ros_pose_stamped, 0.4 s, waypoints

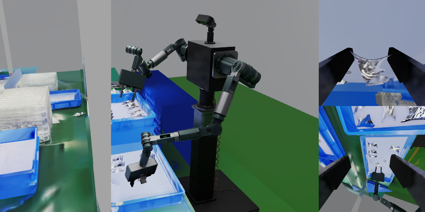R 535 -20 374, 35 19 -91, -94 8 -34, 70. L 592 370 31, 8 -41 -91, 98 18 0, 58. Camera 947 1675 949, -32 -88 -34, -94 34 0
right_pose: {position: {x: 0.5348, y: -0.0200, z: 0.3739}, orientation: {x: -0.677, y: 0.707, z: -0.053, w: 0.199}}
right_gripper: {position: 0.0700}
left_pose: {position: {x: 0.5918, y: 0.3700, z: 0.0307}, orientation: {x: 0.627, y: 0.748, z: -0.137, w: 0.167}}
left_gripper: {position: 0.0577}

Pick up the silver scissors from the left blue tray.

right_pose: {position: {x: 0.5349, y: -0.0200, z: 0.3739}, orientation: {x: -0.677, y: 0.708, z: -0.053, w: 0.195}}
right_gripper: {position: 0.0702}
left_pose: {position: {x: 0.5933, y: 0.3701, z: 0.0311}, orientation: {x: 0.627, y: 0.749, z: -0.138, w: 0.160}}
left_gripper: {position: 0.0703}
